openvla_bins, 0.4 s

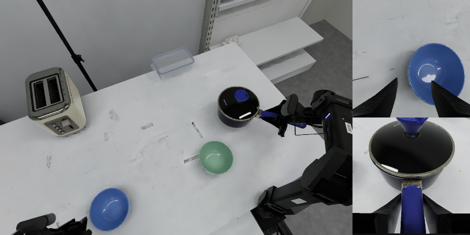R 350 -8 744, -65 -2 76, 48 -78 39, 32. L -285 304 555, 10 -11 99, 95 -29 -12, 43. Camera 763, 0 -47 -88

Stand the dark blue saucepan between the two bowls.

56 137 118 134 127 119 0 128 128 128 128 128 128 127
